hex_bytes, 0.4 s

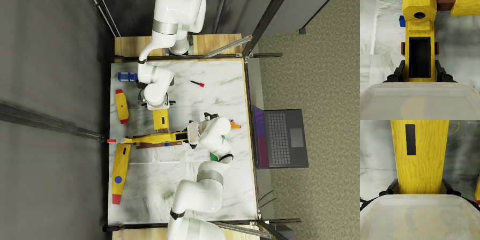R -101 1162 275, 0 100 5, -100 0 -10, 76. L 32 1187 124, -50 87 -6, -9 1 100, 44. Camera 1284, 0 98 17, 100 0 0

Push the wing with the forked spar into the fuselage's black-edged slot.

86B8017F18008008009A78027FB8008098037F9FFF
